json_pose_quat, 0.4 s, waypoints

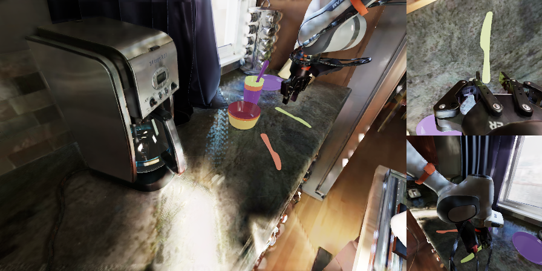R 471 -226 62, 6 -3 -100, 32 95 -1, 45. Camera 258 541 428, 52 -60 -61, -75 -67 1
{"arm": {"position": [0.471, -0.226, 0.062], "rotation": [0.030, 0.161, 0.986, -0.011], "gripper": 0.045}}

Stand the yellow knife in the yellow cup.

{"arm": {"position": [0.478, -0.227, 0.043], "rotation": [-0.003, 0.130, 0.991, 0.001], "gripper": 0.044}}
